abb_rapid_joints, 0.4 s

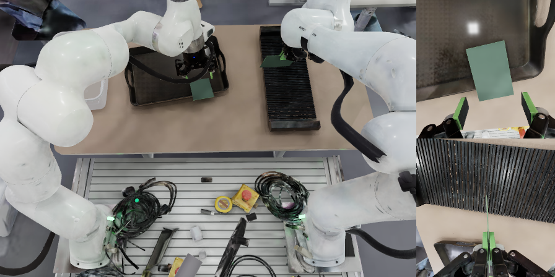R joints 11 -8 -2 -128 12 129 85, 527 -284 170, 12 18 -98, -98 -14 -14, 2. L joints -28 17 -9 -104 -6 120 -39, 487 16 98, -10 -11 -99, 12 -99 10, 84. Camera -167 -26 1038, 40 1 -92, -1 -100 -2
T_ROB_R: MoveAbsJ [11.4,-7.7,-1.6,-128.3,12.3,129.5,84.8], vmax, fine, tool0;
T_ROB_R: g_MoveTo 1.9;
T_ROB_L: MoveAbsJ [-27.8,17.1,-8.8,-104.4,-6.2,120.5,-38.5], vmax, fine, tool0;
T_ROB_L: g_MoveTo 84.0;

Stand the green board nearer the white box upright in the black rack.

T_ROB_R: MoveAbsJ [8.9,-2.8,-2.9,-122.0,7.0,122.3,90.9], vmax, fine, tool0;
T_ROB_R: g_MoveTo 0.0;
T_ROB_L: MoveAbsJ [-30.5,23.4,-7.2,-100.7,-1.4,119.7,-45.5], vmax, fine, tool0;
